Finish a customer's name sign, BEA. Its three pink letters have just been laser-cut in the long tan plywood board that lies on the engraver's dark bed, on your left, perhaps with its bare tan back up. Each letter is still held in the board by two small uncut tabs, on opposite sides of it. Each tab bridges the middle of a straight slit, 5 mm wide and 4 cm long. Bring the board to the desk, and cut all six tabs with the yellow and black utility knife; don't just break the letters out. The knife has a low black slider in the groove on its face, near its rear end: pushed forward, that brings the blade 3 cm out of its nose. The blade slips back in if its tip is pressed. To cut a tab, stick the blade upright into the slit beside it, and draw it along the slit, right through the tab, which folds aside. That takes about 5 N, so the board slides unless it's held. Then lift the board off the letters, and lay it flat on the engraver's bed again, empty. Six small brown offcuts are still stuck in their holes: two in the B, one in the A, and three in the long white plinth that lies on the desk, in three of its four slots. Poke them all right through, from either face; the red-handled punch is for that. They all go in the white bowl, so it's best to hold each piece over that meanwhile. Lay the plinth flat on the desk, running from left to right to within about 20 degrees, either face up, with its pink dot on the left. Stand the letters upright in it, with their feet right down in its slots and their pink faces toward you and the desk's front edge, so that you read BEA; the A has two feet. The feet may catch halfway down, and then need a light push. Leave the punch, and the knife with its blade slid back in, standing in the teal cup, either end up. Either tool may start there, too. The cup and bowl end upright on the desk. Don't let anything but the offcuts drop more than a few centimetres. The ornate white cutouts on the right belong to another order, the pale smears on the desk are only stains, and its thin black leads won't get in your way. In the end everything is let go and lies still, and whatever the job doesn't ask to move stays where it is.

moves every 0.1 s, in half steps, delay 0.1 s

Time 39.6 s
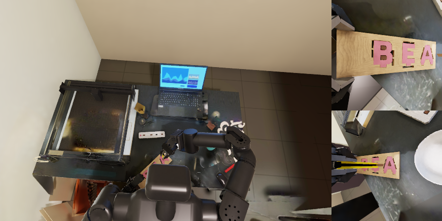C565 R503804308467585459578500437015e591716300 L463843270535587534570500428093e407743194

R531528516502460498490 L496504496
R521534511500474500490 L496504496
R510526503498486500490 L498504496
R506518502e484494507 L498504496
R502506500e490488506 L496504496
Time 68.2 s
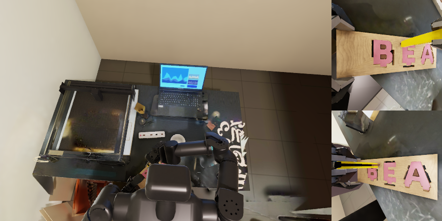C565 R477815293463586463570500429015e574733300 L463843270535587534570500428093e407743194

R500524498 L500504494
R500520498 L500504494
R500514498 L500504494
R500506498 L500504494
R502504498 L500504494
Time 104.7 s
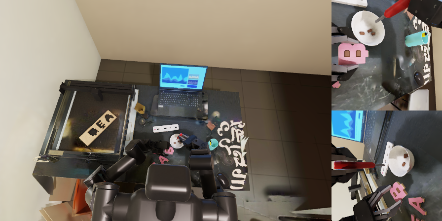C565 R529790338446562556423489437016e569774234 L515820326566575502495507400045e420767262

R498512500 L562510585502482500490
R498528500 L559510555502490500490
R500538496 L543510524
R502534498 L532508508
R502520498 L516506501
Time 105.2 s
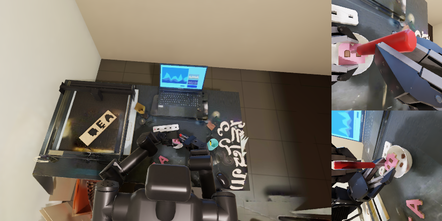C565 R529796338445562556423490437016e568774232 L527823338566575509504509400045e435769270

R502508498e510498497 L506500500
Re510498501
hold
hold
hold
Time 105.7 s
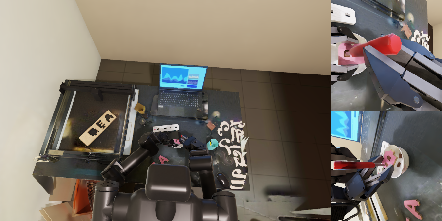C565 R529797337446562556423489437016e569774231 L528823338566575509504509400045e436769271

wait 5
R500502500
R502506502502502500490
R502508500
R502514498
R500514500
R498514500
R498514498
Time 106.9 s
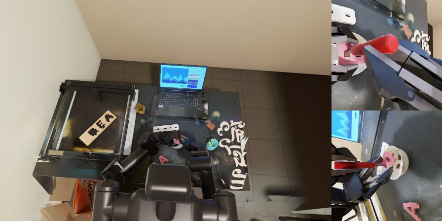C565 R529799338446562557422490438016e569774230 L528823338566575509504509400045e436769271

R498516498
R498520500
R498522498
R500512498
R502502498
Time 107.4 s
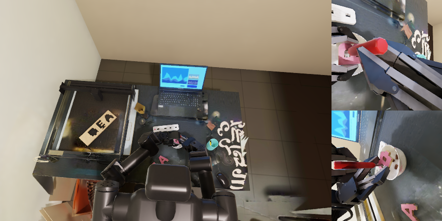C565 R528802338446562557423490438016e568774229 L528824338566575509504509400045e436769271

R502488500
R504476500
R504476502
R502482502
R518488501
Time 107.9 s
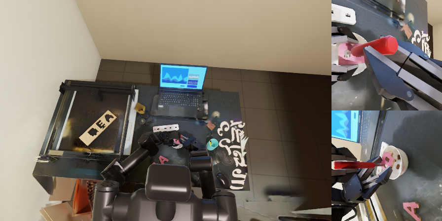C565 R529798338446562557422490438016e569774230 L528823338566575509504509400045e436769271

R534490502
R534500504
R522506503
R510508499
R506508500
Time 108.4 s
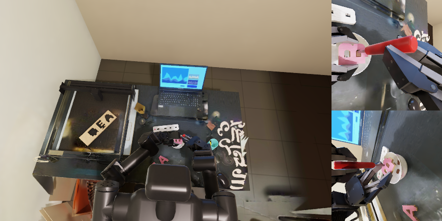C565 R535797338446562557422490438016e571774230 L528823338566575509504509400045e436769271

R502504500
R502504500
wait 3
R502506498
R500508498
R498510498
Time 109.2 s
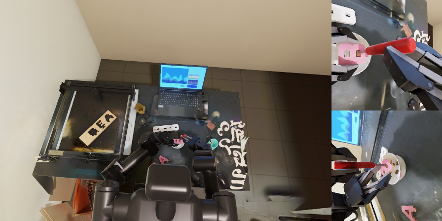C565 R535799338446562557422490438016e571774229 L528823338566575509504509400045e436769271

R498512500
R496514500
R498514498
R498516498
R496520498
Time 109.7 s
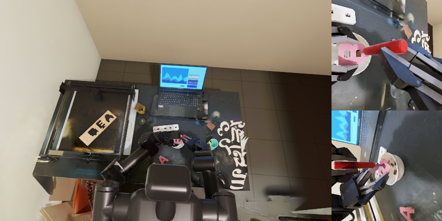C565 R535801338446562557422490438016e571774229 L528823338566575509504509400045e436769271

R498510500
R500502498
R502486500
R504474500
R504472502
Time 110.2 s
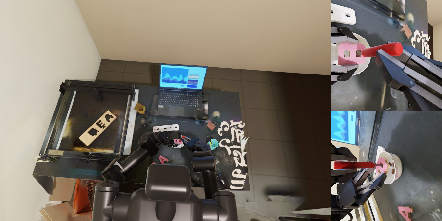C565 R535801338446562557422489438016e571774229 L528823338566575509504509400045e436769271

R502480502
R502478500
R504472500
R502474502
R500480502
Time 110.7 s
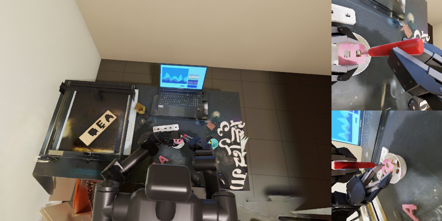C565 R536795338446562557422490438016e572773230 L528823338566575509504509400045e436769271

R498488500
R498494500
hold
hold
R500498498 L484490503506506508490
R500498498502502498490 L468482508513514517490
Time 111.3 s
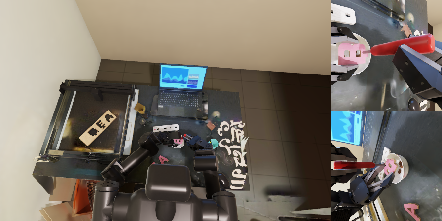C565 R536794338446562557422490438016e573773231 L527823338565575509503509400045e435768272

R500500496504502496490 L447470517524526531490
R496502494 L433460521532534540490
R498502494502502498490 L429460530536538544490
R500500496504504496490 L431466529536540544490
R496498494 L435472531536540546490
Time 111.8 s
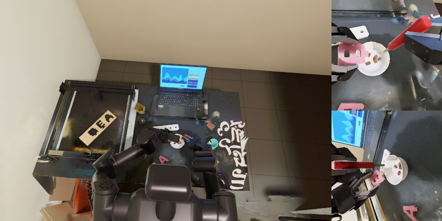C565 R536794337449562560421494439016e572773229 L513815343542590514470529409046e425760281

R496500494502502498490 L440478533536540548490
R498500496504502496490 L446486535536542548490
R496500496504502496490 L450492539536542548490
R498500496 L454504540536540548490
R498500494502502498490 L458510542538540548490
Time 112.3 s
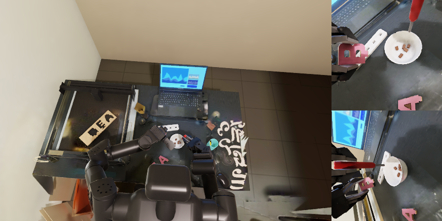C565 R536794336453562562419498441016e572773227 L498811352509592539423531445045e419749292

R498500496504502496490 L464522540537542550490
R496500494e510498494 L470528540537542550490
R498500494502502496490e512498495 L482538539534538546490
R502500496502502494490 L488548535530534543490
R496500496502502496490 L493556520517522525490
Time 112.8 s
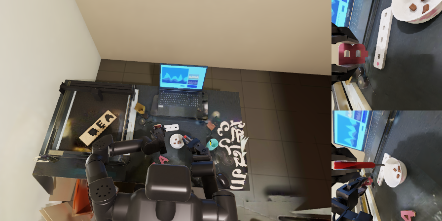C565 R536793335456562565418502442016e573773225 L492818362493575565402507481045e421745297

R500500496504502496490 L496560508507508512490
R498500494 L498546500
R498502494502502498490 L502532494
L500514498
R496500498 L500506498
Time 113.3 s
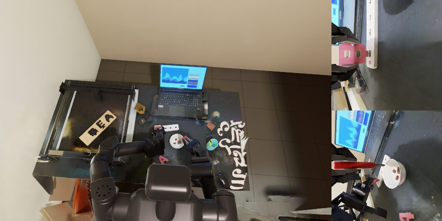C565 R536794335459562567418506444016e573773223 L492828364491571570401499488045e427748297

hold
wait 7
L502500498500502498490
L502502498
L498504498
L496504498
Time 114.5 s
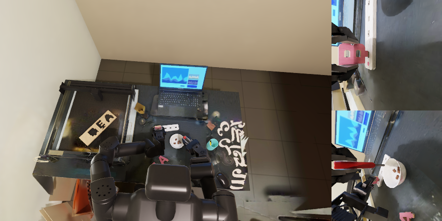C565 R536794335459562567417506444016e572773223 L492829364492571570401500489045e427748297

L496504500
L496504502
L498504502
L500504502
L500504504
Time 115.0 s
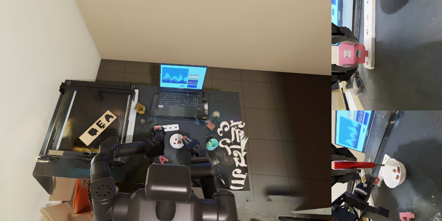C565 R536794335459562567417506444016e572773223 L492829364492571570401500489045e427748296

L500506502
L500508500
L500510498
L500510496
L500508496
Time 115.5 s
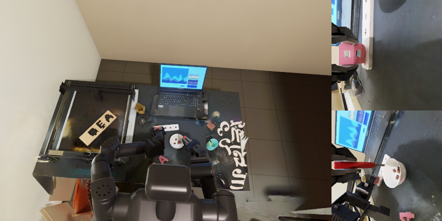C565 R536794335459562567417506444016e572773223 L492831365492571570401500489045e428749296

L500510496
L500512496
L498512494
L500500500500500500490
hold
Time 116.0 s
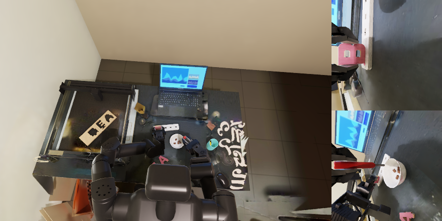C565 R536794335459562567417506444016e572773223 L492831365492570571401501488045e428749296

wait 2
L500502500500500500516
L500500500500500500516
L500492494500500500514
L501482490
L499462484
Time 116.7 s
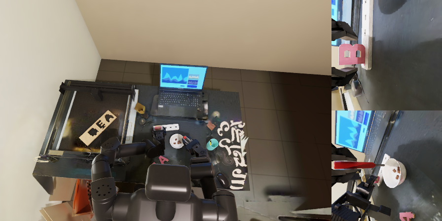C565 R536794335459562567417506444016e572773223 L493830363492570571401501488060e427749296

L499448480
L498456460484494491500
L495470442467490484500
L489484434457484478500
L486498425449480475500
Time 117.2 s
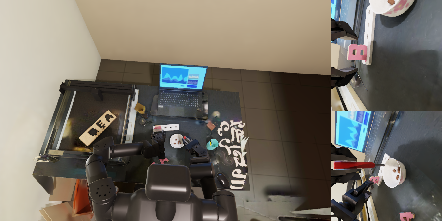C565 R536794335459562567417506444016e572773223 L492823350496585553402507480060e418746295

L484504421445480473500
L484506419445480473500
L482504421447478473500
L484508419445478473500
L482510421445478475500
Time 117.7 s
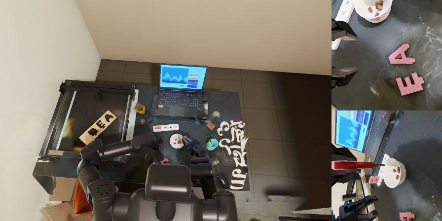C565 R536794335459562567417506444016e572773223 L490824329512599508410514458060e409745290

L480510421445478475500e472514459
L480512419443478475500e474516457
L480514417443478475500
L480518423447480477500
L480522429449480479500
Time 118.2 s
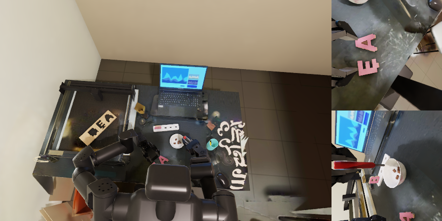C565 R536794335459562567417506444016e572773223 L487826305542581458424505435060e403748281

L484528455467486486500
L489532479486494495500
L502516492494498496500
L502504498
hold
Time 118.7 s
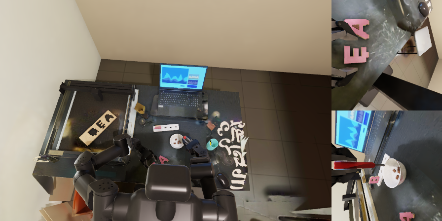C565 R536794335459562567417506444016e572773223 L485831298550570449429499430060e403751277

hold
hold
L504508496
L506520492
L505530490
L503534490
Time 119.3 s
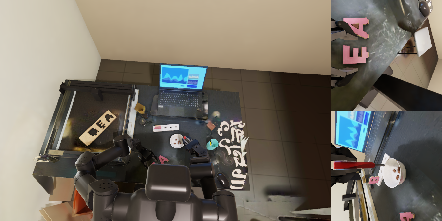C565 R536794335459562567417506444016e572773223 L485835297550570449429500430060e405752277

L502526494
L502516498
L502508500
hold
hold
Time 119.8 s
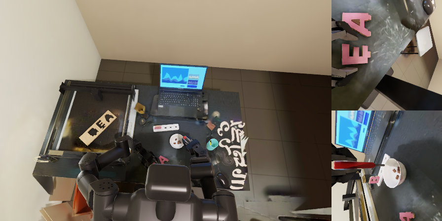C565 R536794335459562567417506444016e572773223 L486838296550570449429500430060e407754277

hold
L500500500502500502460
L500500500502500502460
L498500500500500500460
L496500500500500500460
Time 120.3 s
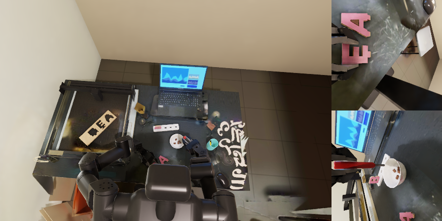C565 R536794335459562567417506444016e572773223 L486838296550571450429500430043e407753277

L496488500500500500460
L498476500500500500460
L501456528514506507490
L505442552531512514490
L514434585547518520490
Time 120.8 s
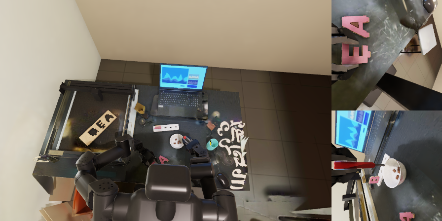C565 R536794335459562567417506444016e572773223 L486832300543578455426503433043e405751279

L517436601557522525490
L525440607559524525490
L531446603559526523490e534494540
L535456602559524525490e544500538
L541462600557522523490
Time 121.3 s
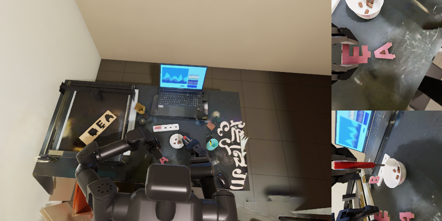C565 R536794335459562567417506444016e572773223 L490820327514599498411512455043e409746289

L543470598557524523490
L541478602559522525490
L543490600559522527490
L547496598557522527490
L545508592553520523490
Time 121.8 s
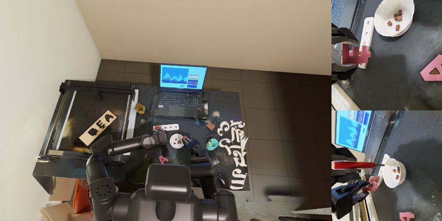C565 R536794335459562567417506444016e572773223 L500816354496586551402506481043e424746297

L542518584549518520490e574520506
L526538549531510512490e558526493
L513558513510502505490
L502544502
L500526500
